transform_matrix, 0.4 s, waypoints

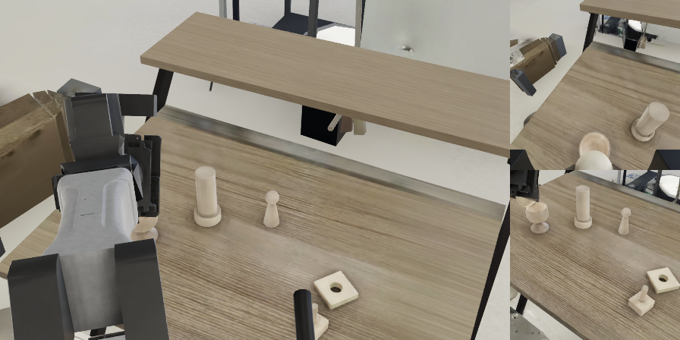R 223 158 101, 72 38 -59, 45 -89 -3, 37. Camera -266 -279 696, 68 35 -65, 46 -89 0
matrix: 0.536 0.448 0.715 0.223 0.243 -0.894 0.378 0.158 0.808 -0.029 -0.588 0.101; gripper: 0.037

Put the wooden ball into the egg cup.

matrix: 0.579 0.429 0.694 0.244 0.261 -0.903 0.340 0.168 0.772 -0.015 -0.635 0.090; gripper: 0.000
